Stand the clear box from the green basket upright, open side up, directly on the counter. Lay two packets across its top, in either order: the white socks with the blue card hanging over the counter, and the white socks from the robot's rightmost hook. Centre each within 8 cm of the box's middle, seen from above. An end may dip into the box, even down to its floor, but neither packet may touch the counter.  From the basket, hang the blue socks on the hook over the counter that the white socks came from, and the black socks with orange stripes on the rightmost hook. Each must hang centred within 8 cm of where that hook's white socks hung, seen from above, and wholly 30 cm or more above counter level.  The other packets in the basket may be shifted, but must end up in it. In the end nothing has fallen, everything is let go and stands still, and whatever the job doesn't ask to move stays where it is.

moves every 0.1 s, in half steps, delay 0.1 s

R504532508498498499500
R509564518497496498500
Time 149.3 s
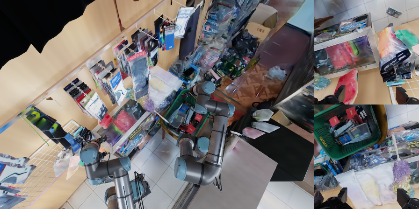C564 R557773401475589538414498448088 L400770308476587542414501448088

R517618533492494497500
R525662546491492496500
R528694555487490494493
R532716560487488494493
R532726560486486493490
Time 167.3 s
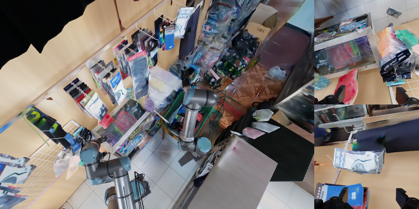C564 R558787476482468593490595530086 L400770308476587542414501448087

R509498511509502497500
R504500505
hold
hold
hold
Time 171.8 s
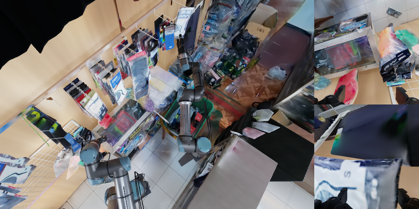C564 R550773558476448582485585550087 L400770308476587542414501448087

R540498394535488512492
R547496383537484513476
R554492377539482514476
R561490377540480515464
R568486377540478515467
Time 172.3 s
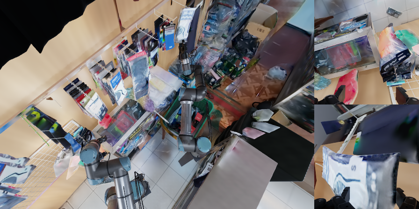C564 R556773543474432569475574563075 L400770308476587542414501448087

R570474381538478516460
R571462386536480515466
R566452398532484514465
R561446406527488511473
R546456432519492508482
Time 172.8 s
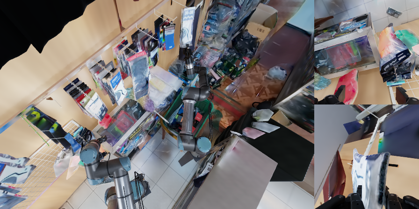C564 R566770526474419552463558572034 L400770308476587542414501448087

R530466455513496506490
R518478473508498503476
R509484487503500502480
R506488492502500501480
R503490495502500501480
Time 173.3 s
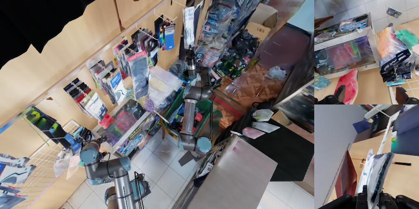C564 R570766520475415546459552575015 L400770308476587542414501448087

R502492497502500501489
R501498498500500500490
R500500500500500500490
R500500500500500500491
hold
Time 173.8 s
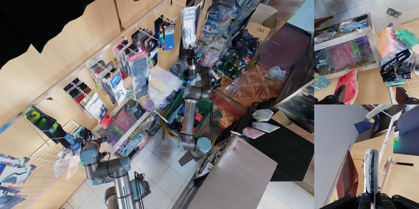C564 R571764519476414545459552575009 L400770308476587542414501448087

hold
R504500498506500502491
R508500496513500506491
R520500485511500505491
R530502477508500506492
R538494468505500503492
R546486463
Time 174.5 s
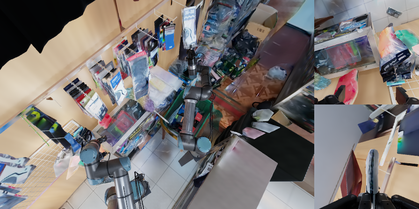C564 R572764518477412542458548577008 L400770308476587542414501448087

R548474460
R549468459
R551466457
R551466457
R564470444498500499492
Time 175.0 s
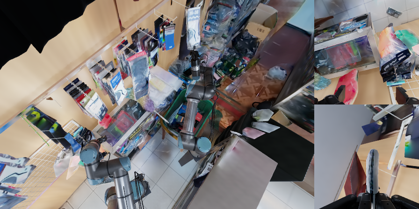C564 R580761512478412541458547578008 L400770308476587542414501448087

R578476434497500498492
R591518419479502488492
R600560408463502480492
R601602399447504472492
R600630394436504467492
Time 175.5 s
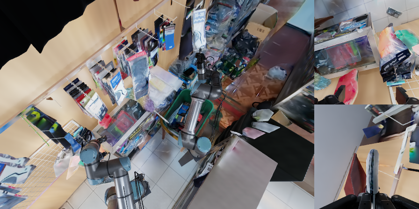C564 R592761503474416548460554574008 L400770308476587542414501448087

R580648392430504465492
R558658392430504465492
R519664397431502466492
R487668400433502467492
R447670407436500469492
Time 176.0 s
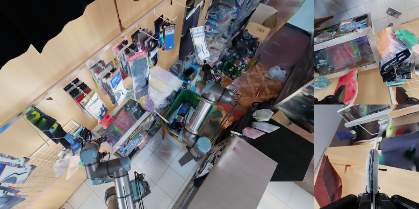C564 R603783487463443574474582550008 L400770308476587542414501448087

R418670411439498469492
R393662412444496472492
R378654409448494473492
R364634404455490477492
R353618399461486479492
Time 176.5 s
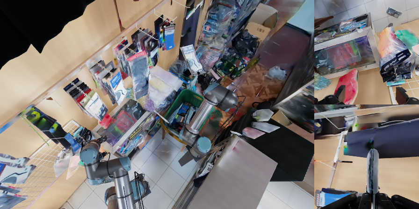C564 R592808474456475586488597522008 L400770308476587542414501448087

R344594391469482482492
R338576386474480485492
R331552379482476488492
R325534373487472491492
R320520370493470493492
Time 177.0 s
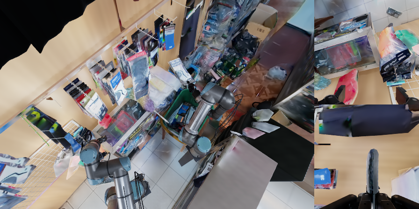C564 R568822458447494585496600505008 L400770308476587542414501448087

R318510366496468495492
R316506365498468496492
R314502364498468496492
R314502364498466496492
R314500364498466496492
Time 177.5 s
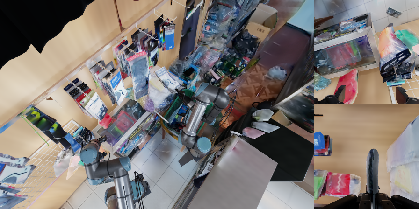C564 R538824437432498574498600501008 L400770308476587542414501448087

R317502363498468499492
R318502361498468499492
R323504358498470499492
R326508354497472498492
R332510349498474496492
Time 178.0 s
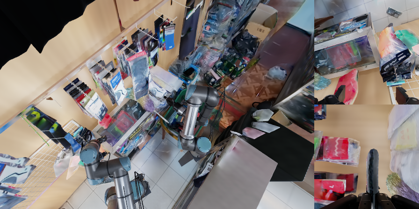C564 R513824418422499563499600500008 L400770308476587542414501448087

R337512345498478496492
R343514339498480496492
R349516334498484496492
R353518327498486496492
R357520325498488496492
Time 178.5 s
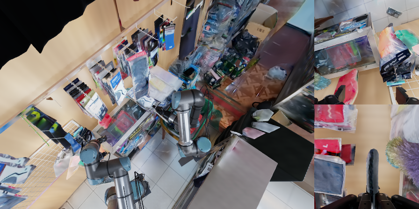C564 R489826395415501553501600499008 L400770308476587542414501448087

R359522322498490496492
R362524321499490497492
R363524319499490497492
R363524319499490497492
R363526319498490496492
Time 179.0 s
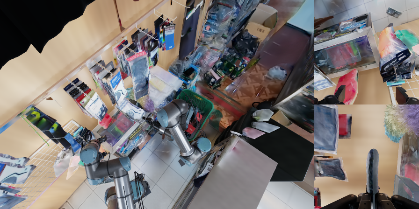C564 R467829369412503548502600498008 L400770308476587542414501448087

R365526321498492496492
R374540339500492500492
R383554359502494504492
R401576393505494511492
R416594420508496517492
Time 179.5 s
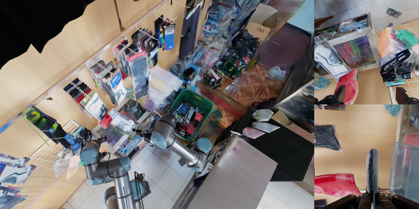C564 R447834345410504544503600498008 L400770308476587542414501448087

R434604448510498521492
R446608469512498522492
R463584483508500517492
R479560491507500512492
R489536495503500507492
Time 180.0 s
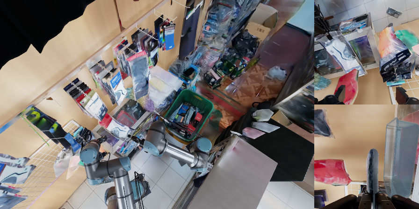C564 R437848337410493543493600502008 L400770308476587542414501448087

R495518497
R498510499
R500506500
R500502500
hold
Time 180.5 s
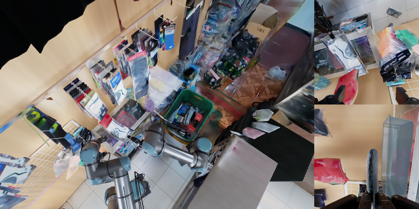C564 R436851337410491543491600503008 L400770308476587542414501448087

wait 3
R498514499
R497530498
R493546496
R492556494
R493546496
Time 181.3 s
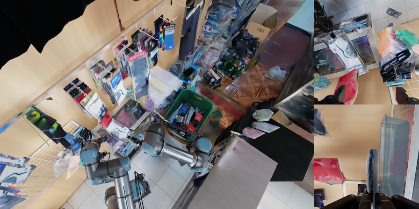C564 R436855336410491543491600503008 L400770308476587542414501448087

R495532497
R498518499
R500510500
R500504500
hold
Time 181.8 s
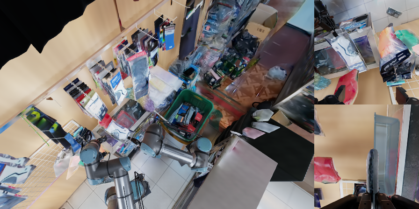C564 R435859336410491543491600503008 L400770308476587542414501448087

hold
hold
hold
hold
hold
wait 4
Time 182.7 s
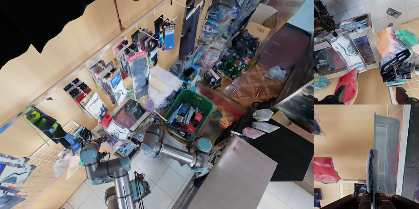C564 R435859336410491543491600503008 L400770308476587542414501448087

hold
R500502500500500500526
R501502498500500500526
R501502498500500500526
R501502498500500500526
R503502499500500500520
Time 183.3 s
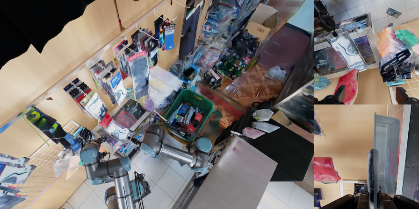C564 R435859336410491543491600503021 L400770308476587542414501448087

R503502499500500500506
R525506488497494491500
R547508476493488481500
R566510467489482473500
R576506462487478469500
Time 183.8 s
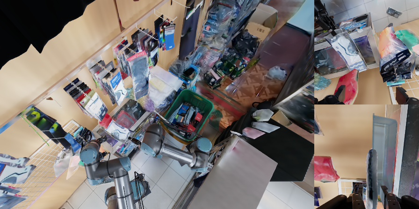C564 R439860334409496540496600502034 L400770308476587542414501448087

R562504469490484476500
R543502478492488483500
R523500487495494489500
R512498493498496496500
R504498498
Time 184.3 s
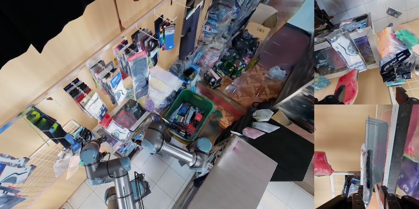C564 R446861331406507534506600497034 L400770308476587542414501448087

hold
hold
hold
hold
hold
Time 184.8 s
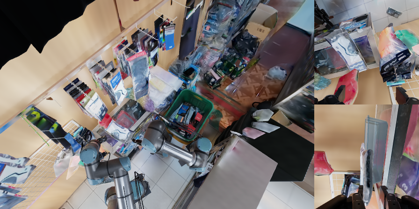C564 R446860330406507533507600497034 L400770308476587542414501448087

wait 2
R502470504494498501500
R506440506489496502500
R511388512479492506500
R517346518470490509500
R523316530464492514500
R529298539457496517500
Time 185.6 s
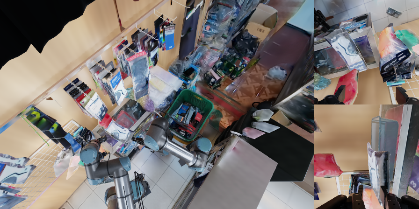C564 R447848332405507530504599490034 L400770308476587542414501448087

R538290552451504523500
R544288561446510527500
R550290569444514530500
R553290576440518532500
R555292580440520532500
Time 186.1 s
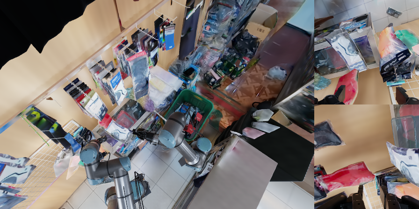C564 R452817340405503531491593466034 L400770308476587542414501448087

R555292583439522534500
R557292584439522534500
R557292584439524534500
R556292586439524534500
R556290586439524534500
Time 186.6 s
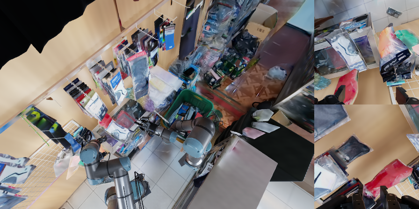C564 R460782354410498543469573439034 L400770308476587542414501448087

R554290584439522534500
R553290583439522534500
R546288582442520533500
R540286577444520533500
R531288572448518530500
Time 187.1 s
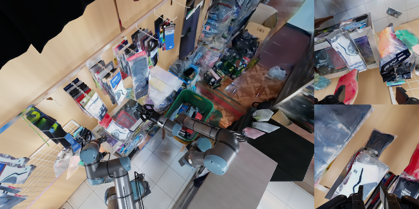C564 R467753366415497553452547426034 L400770308476587542414501448087

R522290568451516530500
R514292562455514528500
R504292558458512527500
R495294554462510525500
R488294550466508523500
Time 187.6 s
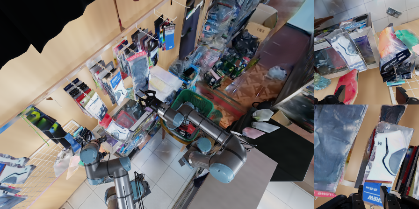C564 R469722376420499560441519422034 L400770308476587542414501448087

R485318543472506520500
R484344538476504518500
R488392525482502512500
R492434516488502507500
R495466511493500503500
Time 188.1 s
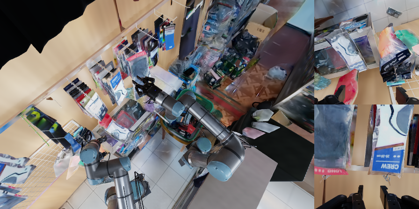C564 R468694382422499563437501422034 L400770308476587542414501448087

R496486507
R497496505
R498500503
R498502503
hold
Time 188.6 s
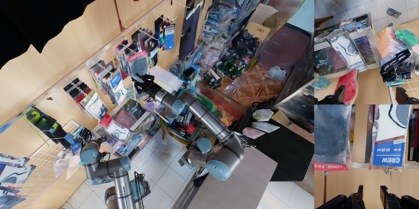C564 R467692383422499563437500422034 L400770308476587542414501448087

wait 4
R471502497
R441502494
R405502491
R377500490
R370500490
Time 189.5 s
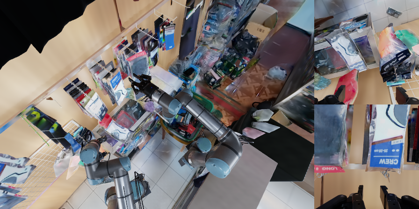C564 R461693383422500563437500422034 L400770308476587542414501448087

R371500491
R405500491
R435500493
R465500495
R482500498
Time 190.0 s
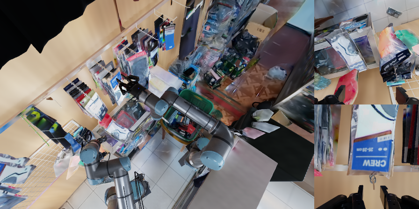C564 R445693382422500563437500422034 L400770308476587542414501448087

R492498497
R497498498
hold
hold
hold
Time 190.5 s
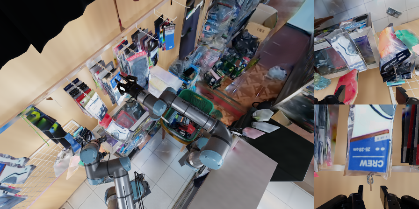C564 R443693381422500563437500422034 L400770308476587542414501448087

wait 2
R483500515
R466498530
R451498541
R442498550
R446500545
R451500541
R466502530
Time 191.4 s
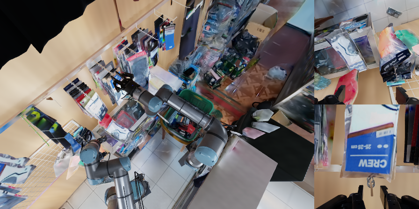C564 R437692387422500563437500422034 L400770308476587542414501448087

R477502520
R487502513
R493502507
R495502504500500500466
R498502503500500500466
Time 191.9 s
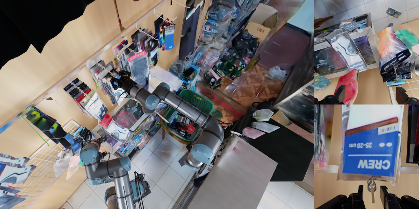C564 R433692390422500563437500422034 L400770308476587542414501448087

R498502503500500500466
hold
R500500500500500500476
R500500500500500500483
R501500498500500500483
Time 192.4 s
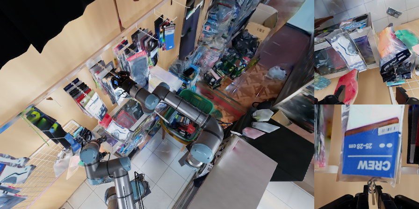C564 R433693390422500562438500422017 L400770308476587542414501448087

R501500498500500500483
R507496493
R515492488
R522488481
R527484477
R529482474
R531480472
R536478468
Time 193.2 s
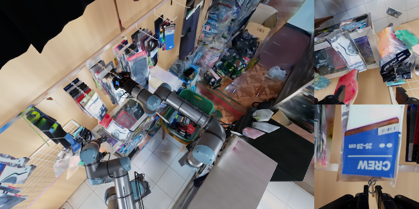C564 R436691388422500563437500422016 L400770308476587542414501448087

R539476466
R548478460
R554480455
R557512451494500494490
R558542450491500489490
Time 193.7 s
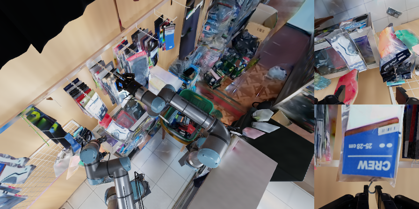C564 R442688383422500563437500422016 L400770308476587542414501448087

R559598444483500479490
R564646437476500472490
R567684432468502464490
R571708427466502461490
R575720427461506462490
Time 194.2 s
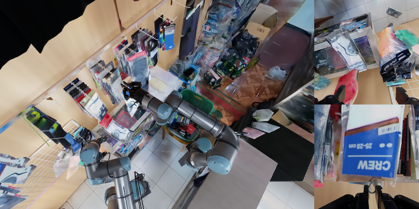C564 R451703374423514562437499422016 L400770308476587542414501448087

R578726427457510464490
R583728430451518469490
R584730431446524473490
R588730436441534480490
R592730439438542485490
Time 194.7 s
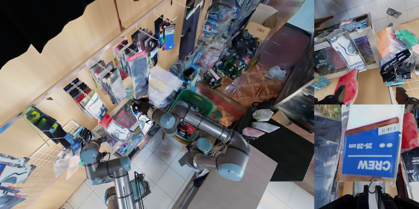C564 R464740363433544560431491429016 L400770308476587542414501448087

R595728441433550489490
R597728442432554490490
R598726443430558494490
R598726443430560494490
R598726443430560494490
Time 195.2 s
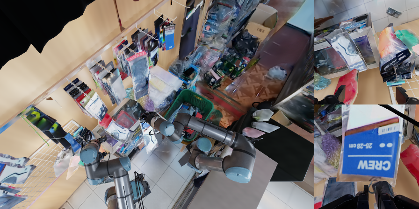C564 R476770355449566556416476452016 L400770308476587542414501448087

R598726443430562494490
R598726443428562495490
R596724444428564495490
R583712447428568495490
R568698452431570495490
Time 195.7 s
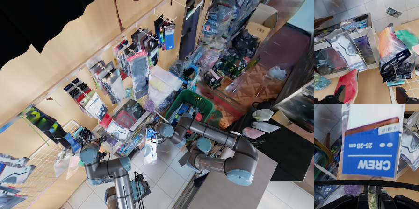C564 R490804347467585541406467492016 L400770308476587542414501448087

R544672462434576494490
R522650471437582494490
R492618483442590493490
R470594494446596490490
R445568504450602488490
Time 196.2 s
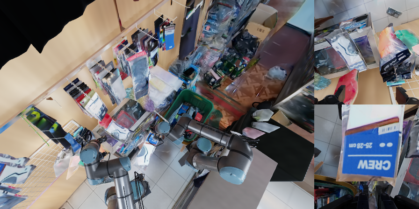C564 R495829342482596520412475540016 L400770308476587542414501448087

R427550511451606487490
R414538517452610485490
R407532520452612485490
R402530521453612483490
R401528523455614484490
